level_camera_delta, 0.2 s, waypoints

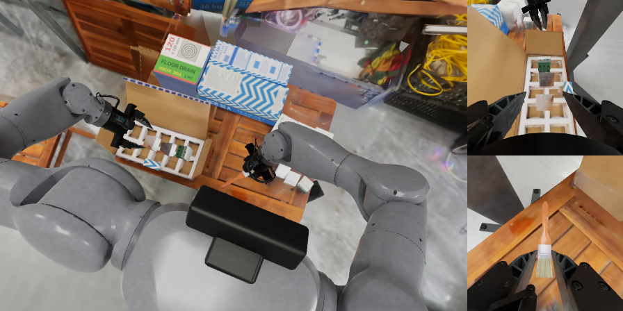R 56 984 147, -38 90 -20, -47 0 88, 24. L -280 895 249, 55 82 -17, -30 0 -95, 66. Camera 1021, 1 98 21, 100 -1 0

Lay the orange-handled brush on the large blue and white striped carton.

R501491501500500500476 L500500500500500500501
